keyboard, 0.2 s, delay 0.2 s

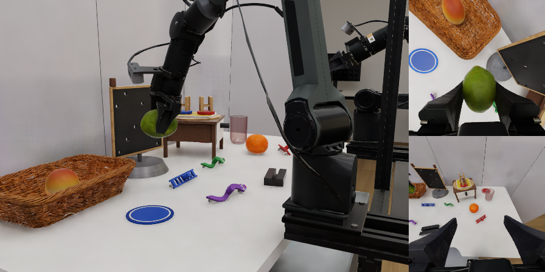R 371 2 1149, -77 49 40, 44 -4 90, 100. L -108 128 866, -32 94 13, -32 -24 92, 51. Camera 282, 0 18 98, 100 0 0

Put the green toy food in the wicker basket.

L> a18 f3 s8 q2 x5
